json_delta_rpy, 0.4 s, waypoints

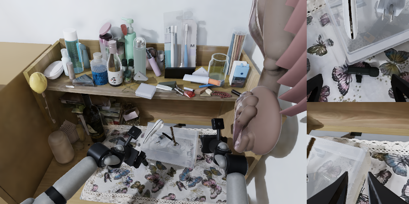R 590 -179 135, 82 27 -51, 22 -96 -15, 25. L 520 113 90, 57 -39 -72, -54 -84 3, 85. Camera 29 19 803, 76 4 -65, 7 -100 2

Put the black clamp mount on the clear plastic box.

{"right": {"position": {"x": -4.0, "y": -20.0, "z": -4.7}, "rotation": {"roll": 1.3, "pitch": -1.6, "yaw": -0.2}, "grip": 0.28}, "left": {"position": {"x": -3.7, "y": -9.6, "z": -14.8}, "rotation": {"roll": 1.9, "pitch": 1.0, "yaw": -1.4}}}
